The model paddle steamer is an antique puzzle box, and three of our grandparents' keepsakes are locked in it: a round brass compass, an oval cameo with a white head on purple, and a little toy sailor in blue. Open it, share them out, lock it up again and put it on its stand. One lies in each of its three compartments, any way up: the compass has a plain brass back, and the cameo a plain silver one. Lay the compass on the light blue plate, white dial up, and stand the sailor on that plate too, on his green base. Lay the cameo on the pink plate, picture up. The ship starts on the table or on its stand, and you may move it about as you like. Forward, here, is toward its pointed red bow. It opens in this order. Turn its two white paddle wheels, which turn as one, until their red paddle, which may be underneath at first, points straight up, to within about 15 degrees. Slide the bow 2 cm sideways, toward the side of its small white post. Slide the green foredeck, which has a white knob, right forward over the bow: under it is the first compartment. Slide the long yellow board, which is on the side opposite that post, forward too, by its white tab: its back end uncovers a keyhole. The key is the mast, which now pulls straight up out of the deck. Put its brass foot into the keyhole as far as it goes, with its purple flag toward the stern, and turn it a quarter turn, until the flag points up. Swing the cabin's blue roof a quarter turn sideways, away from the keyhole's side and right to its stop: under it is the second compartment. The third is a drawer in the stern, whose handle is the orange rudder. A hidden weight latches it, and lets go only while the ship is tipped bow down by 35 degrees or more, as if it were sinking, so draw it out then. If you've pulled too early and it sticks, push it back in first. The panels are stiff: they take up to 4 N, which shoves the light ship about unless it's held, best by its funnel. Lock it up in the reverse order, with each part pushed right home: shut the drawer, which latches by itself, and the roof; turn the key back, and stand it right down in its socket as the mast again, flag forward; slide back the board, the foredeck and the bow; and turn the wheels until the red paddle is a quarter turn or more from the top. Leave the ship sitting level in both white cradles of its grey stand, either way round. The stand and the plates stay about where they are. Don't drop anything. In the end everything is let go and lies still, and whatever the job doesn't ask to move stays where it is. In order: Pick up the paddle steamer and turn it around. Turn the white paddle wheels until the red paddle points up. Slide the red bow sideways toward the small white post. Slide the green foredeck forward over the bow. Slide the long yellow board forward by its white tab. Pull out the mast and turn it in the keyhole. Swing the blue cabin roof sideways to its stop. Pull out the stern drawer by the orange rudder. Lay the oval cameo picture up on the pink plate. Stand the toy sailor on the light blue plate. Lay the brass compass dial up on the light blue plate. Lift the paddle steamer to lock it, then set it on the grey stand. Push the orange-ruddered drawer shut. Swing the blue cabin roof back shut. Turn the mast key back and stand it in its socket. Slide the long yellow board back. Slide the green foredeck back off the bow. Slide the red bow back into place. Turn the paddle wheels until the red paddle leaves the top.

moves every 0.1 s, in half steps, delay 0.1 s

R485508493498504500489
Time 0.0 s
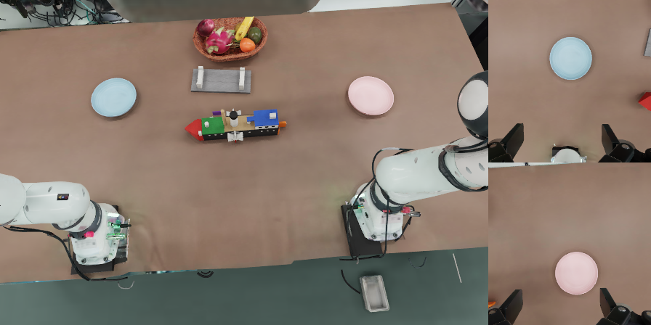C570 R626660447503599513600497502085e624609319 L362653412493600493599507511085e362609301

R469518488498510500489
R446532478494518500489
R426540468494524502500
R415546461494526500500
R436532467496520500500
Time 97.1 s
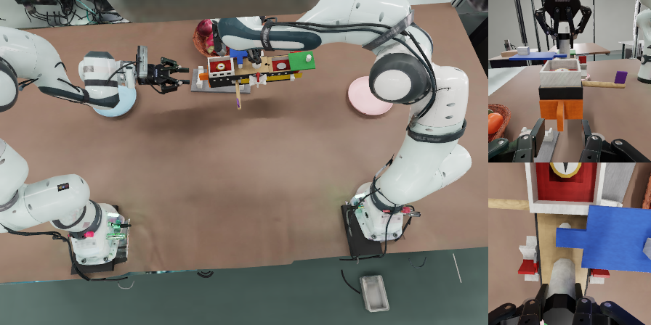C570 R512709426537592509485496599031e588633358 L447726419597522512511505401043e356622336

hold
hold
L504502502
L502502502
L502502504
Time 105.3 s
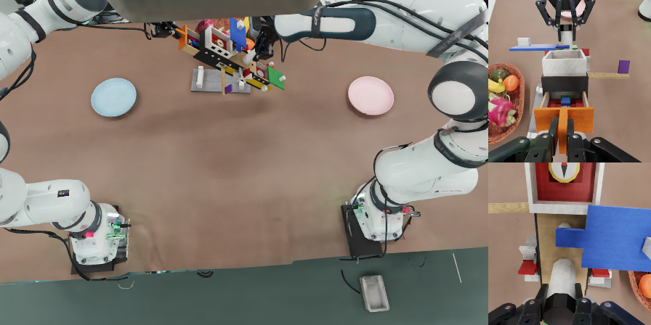C570 R509706425461592502490494599031e611614338 L447677422554584506506504400010e369610306

L470472494
L470472494
L470472494
L470472494
L472474494
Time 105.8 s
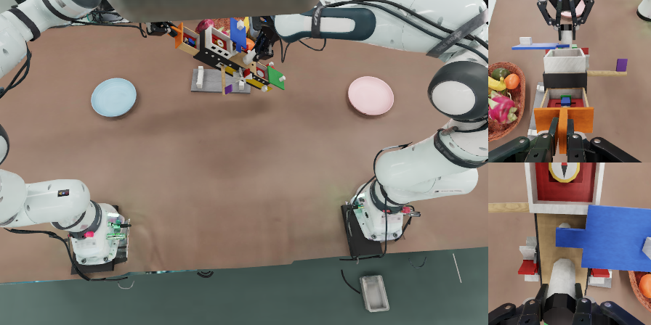C570 R509706425461592502490494599031e611614338 L445675422554584506506503400010e369610305

L476478494
L480480494
L482482495
L482484495
L484484495
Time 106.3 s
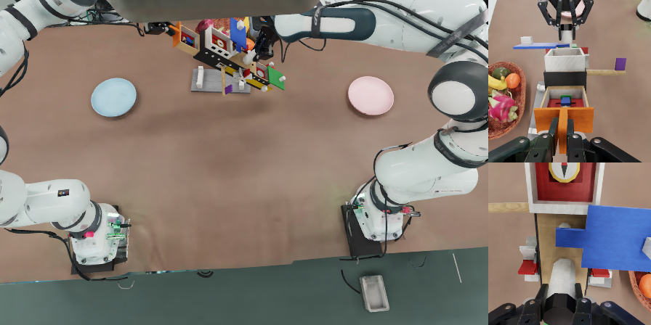C570 R509706425461592502490494599031e611614338 L443673421554584506506503400010e369610304

L488488495
R504504502 L492492497
R506504502 L494494500
R506506502 L494494500
R508506503 L494496502
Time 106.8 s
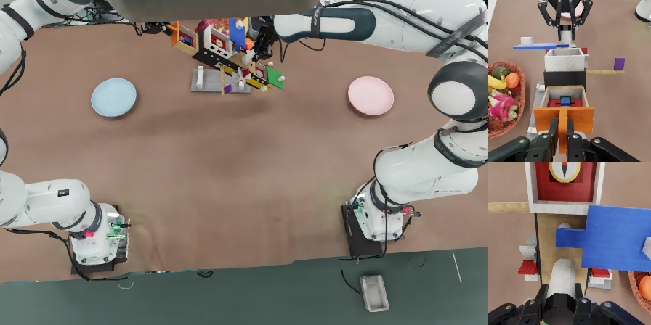C570 R508706425461592502490493599031e611614338 L443673421554584506506503400010e369610303

R508506503500500496490 L492502501502500496491
R508508503501500492490 L490510499503500492491
R512508503501500484490 L484534499503500484491
R512510503500502476490 L478556500506498478491
R514512501499502468490 L472578502506496472491
R512514503499502466490 L472590502508494471491
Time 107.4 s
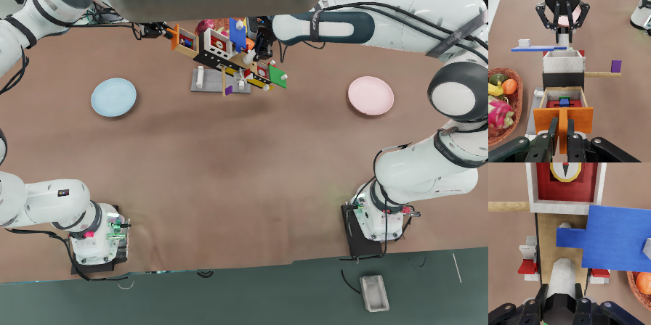C570 R509706425470595505489491599031e610614338 L441678420563577504504503400010e368610303

R508514505498502472490 L474580502506494476491
R506516506498502472490 L476582504506492476491
R505514508499502468490 L480586504506492474491
R507510509496504470490 L483580507506494476491
R508512507497504468490 L487592509504494476491
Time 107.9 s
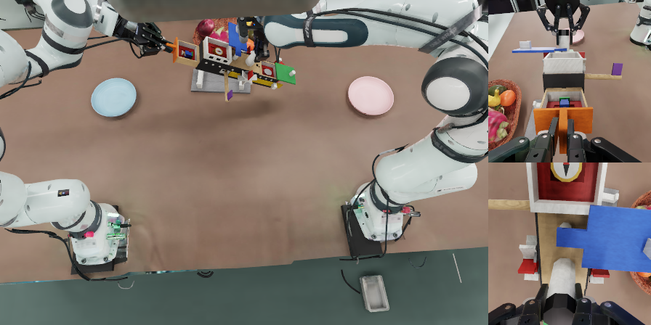C570 R510707425488599507486491599031e608617343 L439692419577563507506505400010e367610304

R509514507497506468490 L491600511504496474491
R509512509498506470490 L495594514502496478491
R509514507499506468490 L499602514502496476491
R508512507499506466490 L501608512500498474491
R506508504499506468490 L501598508500498478491
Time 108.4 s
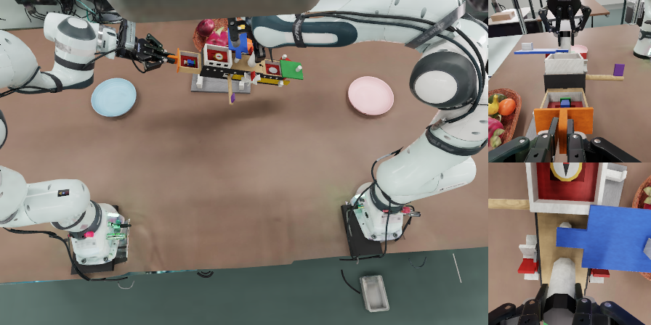C570 R512708426506599509485492599031e603621349 L438705420587548511508507401010e365612313

R504508502499506468490 L506604506500500476491
R502508502499506466490 L509608507500500474491
R502506500498506470490 L512598503498500476491
R500508498499506468490 L514600501498500476491
R500508498498506470490 L518600503498500476491
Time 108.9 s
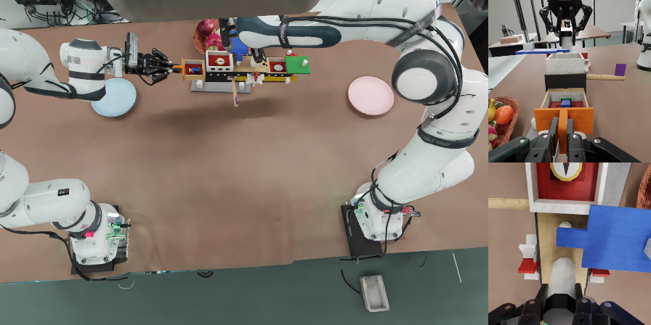C570 R512709426524597510484494598031e596626354 L440719420594531512510507401010e361617327

R500504500500506474490 L518586503498500480491
R500504500500506478490 L518572505497502484491
R500502498499506486490 L514554505497502492491
R500500498499506490490 L512538503
R500498496498506494490 L510528499496500500531
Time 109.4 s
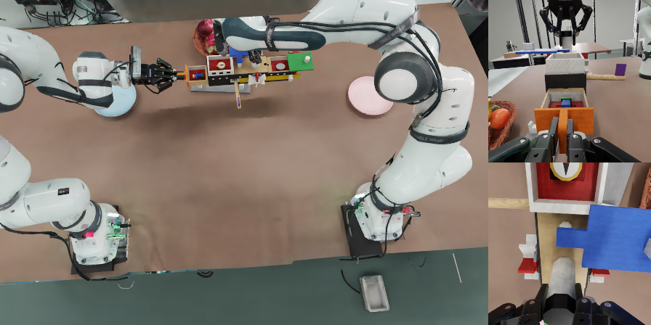C570 R512710427534593511483495598031e590631357 L441728421597521512511507401009e359623337

R500496494498504496490 L508524495496500500531
R501498492498504496490 L509526493496500502531
R494498494 L509526491496502502521
R488500497 L511524489496502502509
R486498499 L511520491
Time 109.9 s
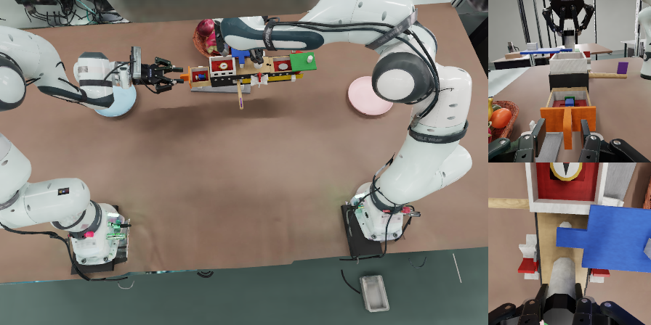C570 R514709426537592509484497599031e589632357 L441729422597521513511507401040e358624339

R490498501 L511514493
R496498502 L508506497
L506502498
hold
hold
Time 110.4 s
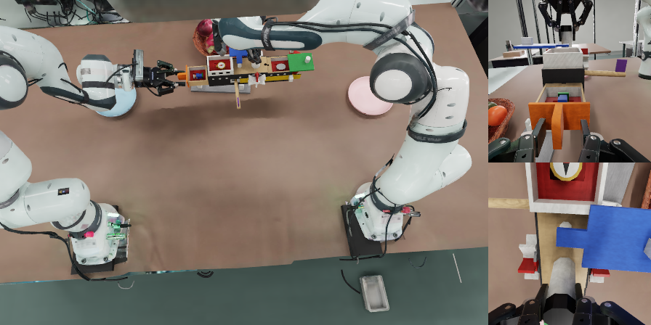C570 R512709426536593509485496599031e588633357 L442731421597521512511506401040e358625340

hold
L486486499
L476474496
L460456493
L451444490
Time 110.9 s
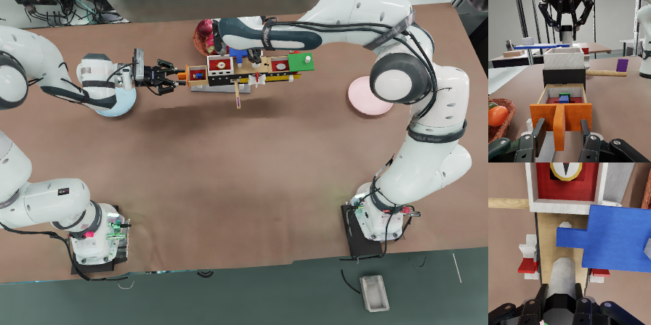C570 R512709426536593509485496599031e588633357 L442730422597521512511507401040e358624339

L445440484
L448444474494502500500
L454454468492504499500
L464466467492504499500
L470472468492504499500
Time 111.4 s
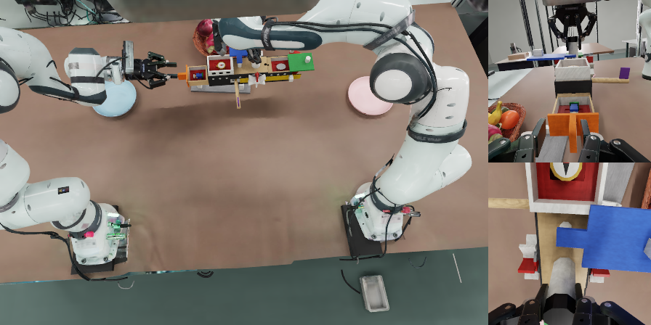C570 R512709426536593509485496599031e588633357 L435722423597521514512509401040e357621334

L474474470492504499500
L474476470492504499500
L472474472494504500500
L470474472494504500500
L472476472494504500500
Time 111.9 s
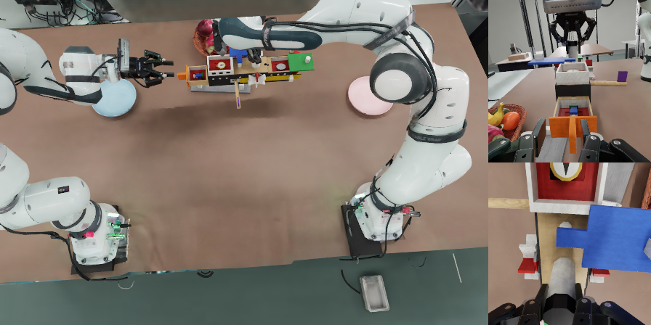C570 R512709426536593509485496599031e588633357 L433720423597521514512509401040e357619332

L476480470492504501500
L480484470492504501500
L484486471492504499500
L486488473492504499500
L486490473492504499500
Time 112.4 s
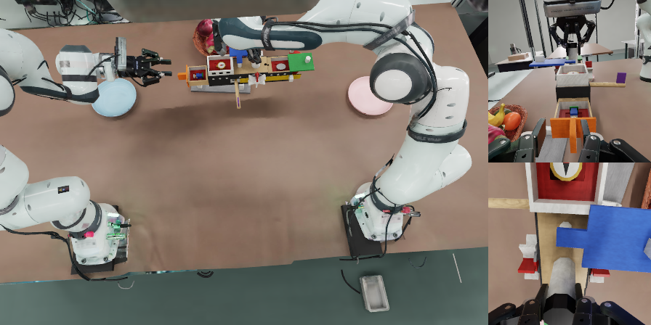C570 R512709426536593509485496599031e588633357 L432718423597521513512509401040e357618330

L484490475492504499500
L486490479
L489492485
L495496492
L500498496
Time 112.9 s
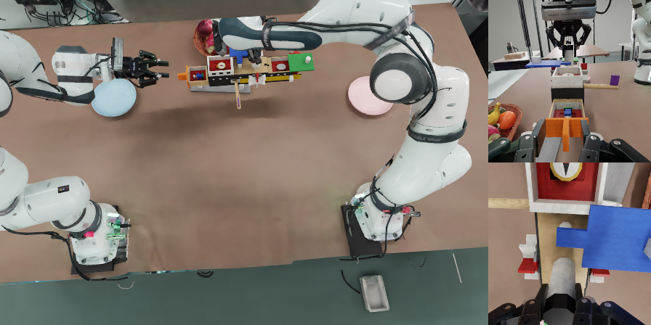C570 R512709426536593509485496599031e588633357 L430717419597521511510505401040e357618329

hold
L504502502
L504502502
L504502502
L504502502
L504502502
L504502502
L504502502
L504502502
L502502504
L502502504
L502502504
L502502504
L500502504
L500502504
L484494501
L466486497502498502500
R495506492 L443474483499498508500
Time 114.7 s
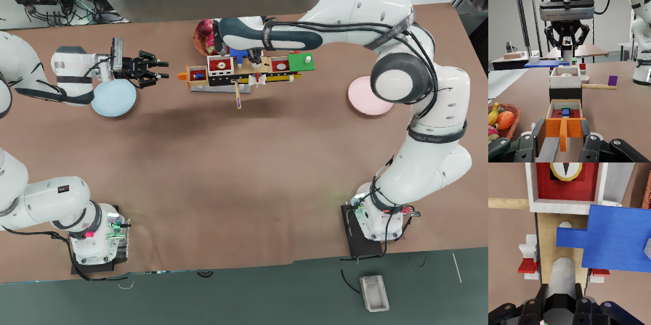C570 R512709426536593509485496599031e588633357 L430717419597522511510505401040e357617326

R489512483 L424460468499500514500
R486516477 L413448453499500518500
R486514477 L430450452499498516500
R477524462498500500490 L443456433498498522500
R466534445 L454466418496498530500
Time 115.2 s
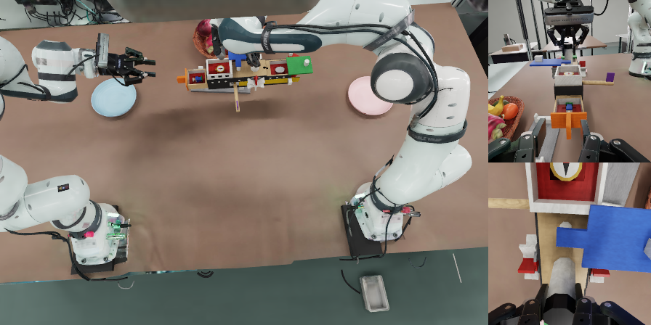C570 R511712423536593509485496599031e588633357 L418711416595530510509506401040e358613318

R457542434496500500490 L459470408495498534500
R450548422 L461474407497496538500
R448552420494500500490 L465478405497494540500
R446554420492502499490 L469484405497494542500
R444556419492502501490 L473488406499494542500
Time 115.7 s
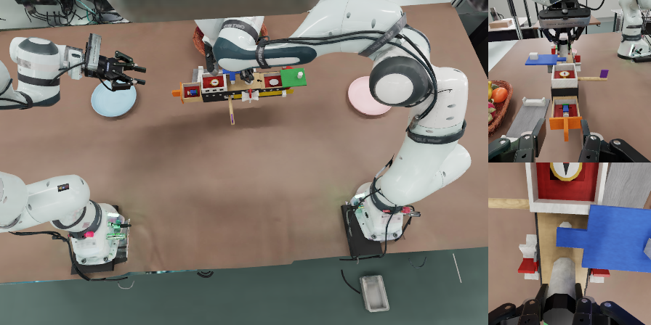C570 R504719411537592510483496599031e585633355 L413707402587548507506504400040e364609298

R442560419490504501490 L477490408499494544500
R442562419490504503490 L479492410499494542500
R442564419490504503490 L479492412499494542500
R442568419488504503490 L477492414501494540500
R444570419488504501490 L476492418501494540500
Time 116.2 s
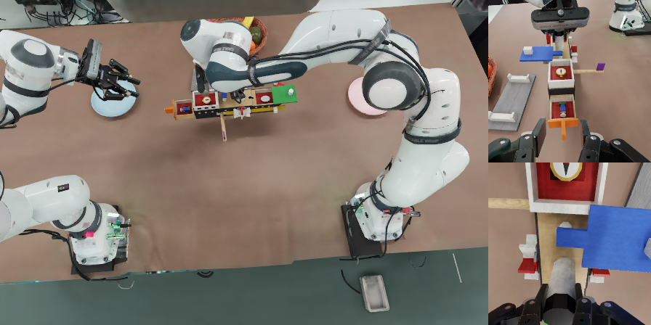C570 R496728398536593509483497598031e581635354 L410705388573568504504502400040e372611277

R455556434488504501490 L479496436502494530500
R460566443490504501490 L482498448502494524500
R464574449490504501490 L484500455502496520500
R466582451490504501490 L485502459501496518500
R471570460492504499490 L489502467501496514500
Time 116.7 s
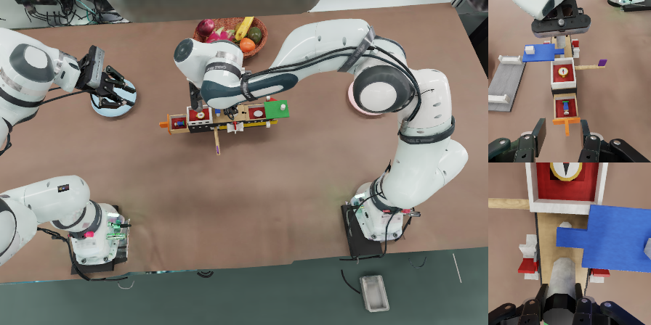C570 R491739389535593507483499598031e577639355 L408704380562578505505503400040e377615263

R478568472494504500490 L492500473501496508500
R483560483496504498490 L494500479
R487556491 L493502481
R490548495 L493502483
R490544495 L493502483
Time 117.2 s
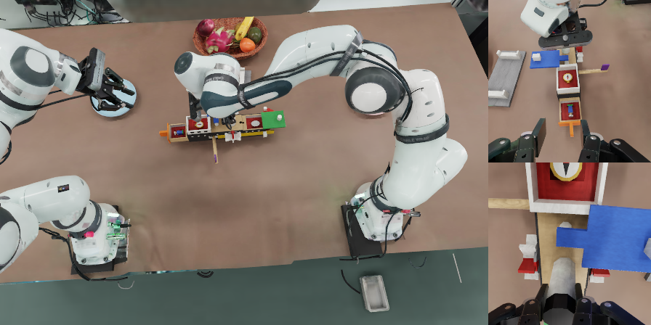C570 R489748386535593504484502599031e574643356 L407704378560580506506503400040e378617260

R490538497 L495500486
R490530495 L497498490
R490530495 L498498494
R490530495
R490532495
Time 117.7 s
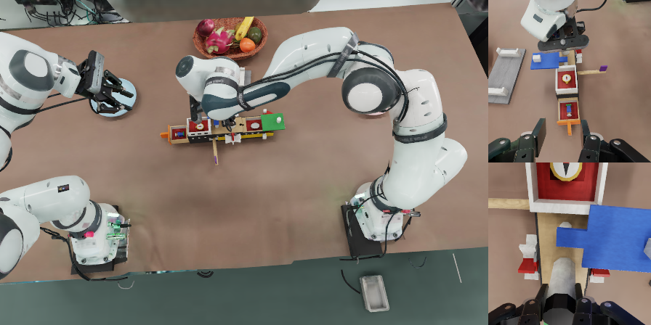C570 R489752386535593504484502599031e574645357 L407704376559580507507504400040e379618257

R492532495
R492532495
R492526495
R492522497
R492518497
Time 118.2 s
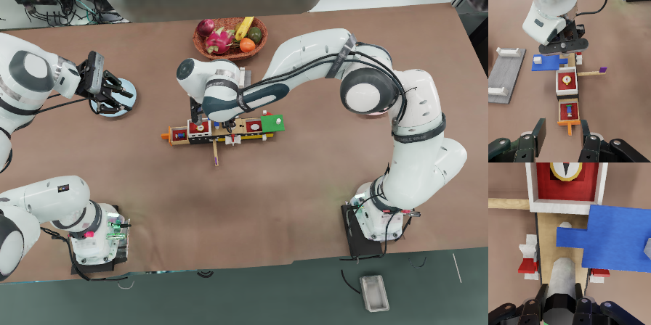C570 R489754386535593504484502599031e573645357 L407704376559580507507504400040e379618256

R490516497
R490514495
R490514495
R490514495
R490510497
R492510499
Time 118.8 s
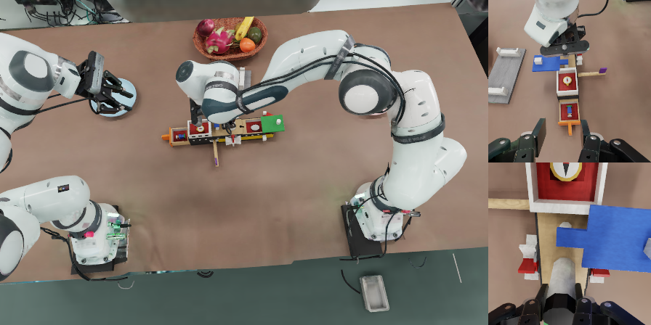C570 R488755385536593505484501599031e572646357 L407704376559580507507504400040e379618257

R494510500
R496510500 L500498504
R496510500 L500496504
R498510500 L500496504
R498510498
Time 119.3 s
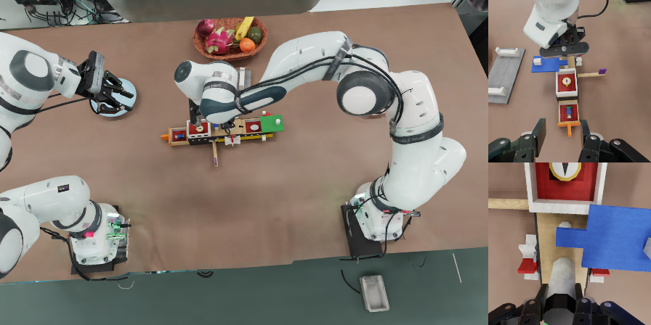C570 R488755386537593504484501599031e571647357 L407704377559580507507503400040e379618257

R498510498
R498510498
R498510498
R498506500498500502529
R498504500500500500529
R498504500500500500529
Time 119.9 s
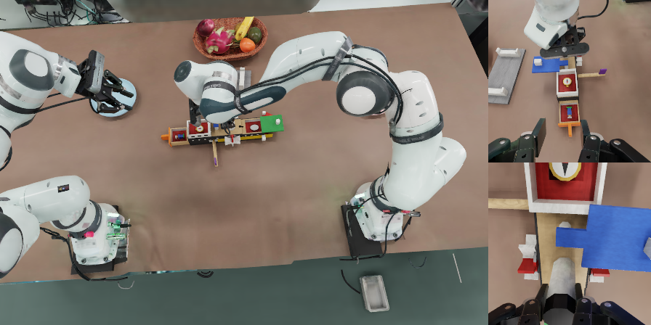C570 R488755386537593504484501599037e571647357 L407704377559580507506504400040e379618257

R500504500500500500523
R498490500500500500511
R498476500
R490450499
R486436495
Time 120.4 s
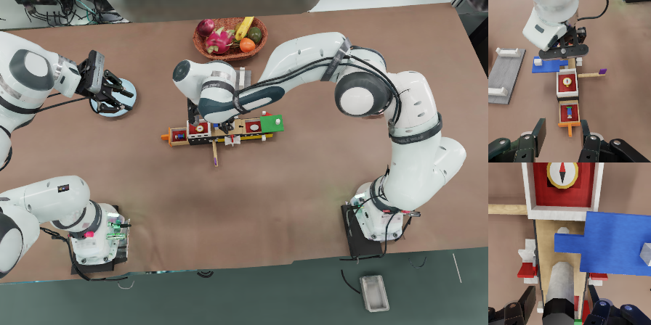C570 R486754386536593505485501599060e570648356 L407704377559580507506504400040e379618257

R487430493
R491442489
R495448488
R499456486494496498500
R503462486494496498500
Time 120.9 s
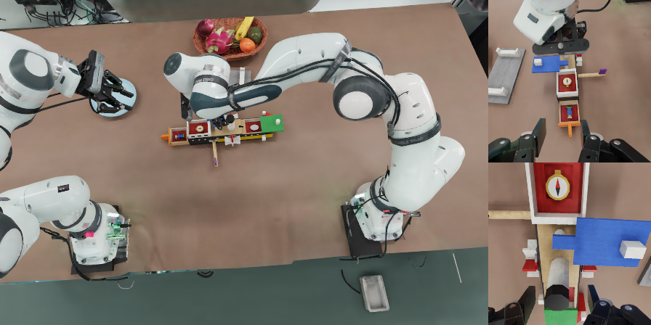C570 R482745387536593507486498599060e569648354 L407704377559580507507504400040e379618257

R507464487492496497500 L502502500500498502486
R509466487492496497500 L506502500500496502486
R511466487492496499500 L508504501500494502486
R511466487492496499500 L510504501500492502500
R513466485490496499500 L514506501500490502500
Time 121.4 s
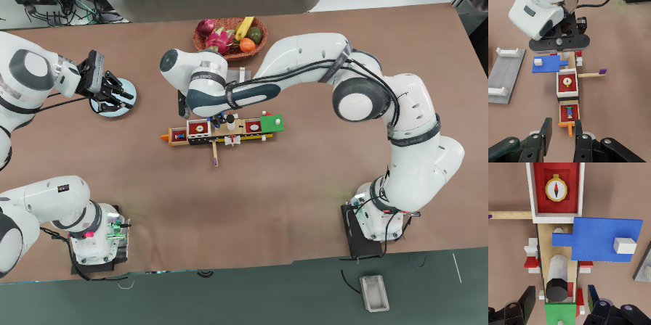C570 R480742387536593507487497599060e568648353 L407704377559580507507503400026e379618257

R515466483490494497500 L514506501500488504500
R515470483490494497500 L514506499500490502500
R516474481490494497500 L512504499500492502500
R516478481492494499500 L510502497500492500500
R516480481492494499500 L510502499502494500500
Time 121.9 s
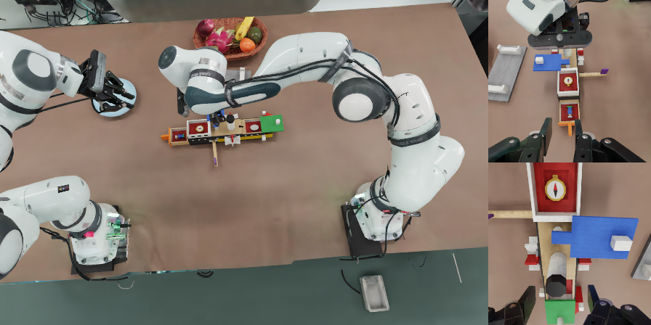C570 R480740387536593507487498599060e568648353 L407704377558581507509502400026e379618257

R516480481492494499500 L510502499502494500500
R515480483492494499500 L510502497
R517482485492496497500 L508500497
R517488491 L504498496
R514496495 L500496496
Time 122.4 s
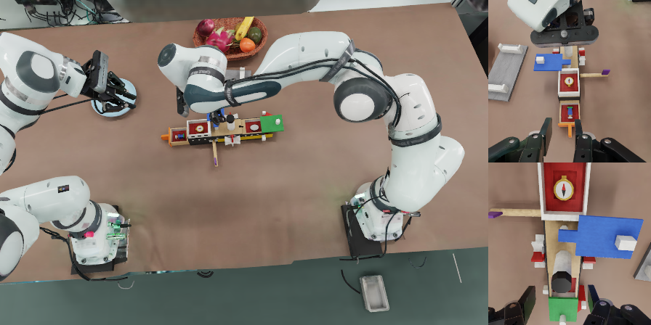C570 R481737385536593504485501599060e569647353 L409705377558581508511502401026e379618256

R510504499 L498496498
R508506501
R504506502
hold
R496500502
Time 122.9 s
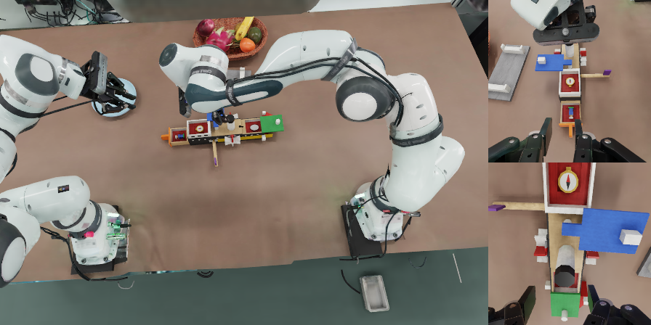C570 R483737385538592504484502599060e569646353 L409704377557581510512504401026e380619255

R494500500
R494500500
R494500500
R496500500
hold
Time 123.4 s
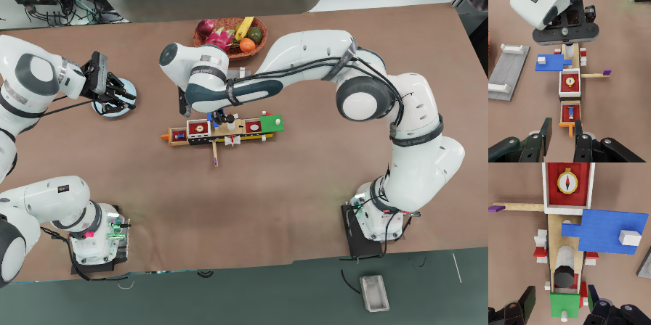C570 R483737385537593504484502599060e570645353 L409704377557581510512504401026e380619255

hold
R508472501500500504500 L514504503498488502500
R518444501499500508500 L526510506498478504500
R528422502499500510500 L536514507498470506500
R554422506501500518500 L540516501499466510500
R576434506500498524500 L538514497499464510500
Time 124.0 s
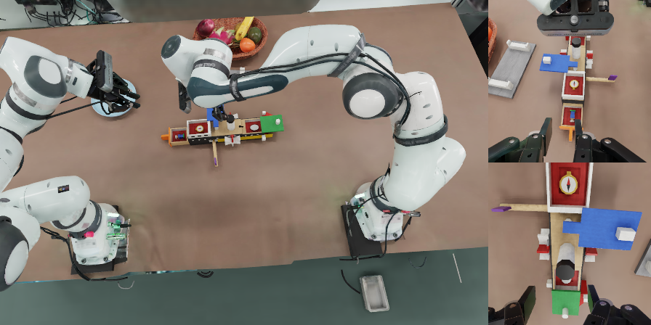C570 R483729385532595502485503599060e576639351 L413706379555582514524501403026e382621253

R596450508502498528500 L536510497501462510500
R614464507502500528500 L532510497501462510500
R622472506502500530500 L532510499501462510500
R622474506504500530500 L530510498501462510500
R620472505506500531500 L532510501501462510500
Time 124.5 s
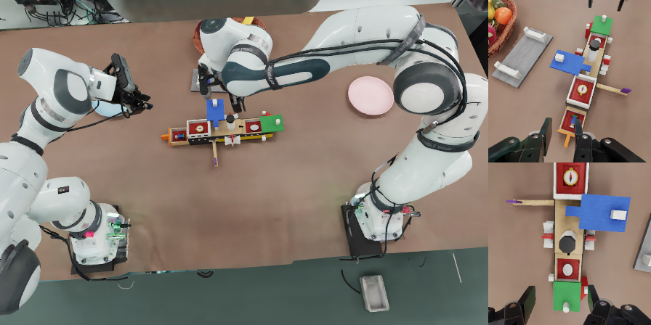C570 R498722387510599498484504599060e596621341 L422709379546585524546500411026e385625247

R618468507506500531500 L532510501501462508500
R612464507508500531500 L534508501499464508500
R608460509509500533500 L534508503499464508500
R604456510509500533500 L538504505499464508500e542542473
R600454510509500535500 L539502509499464508500e548544478
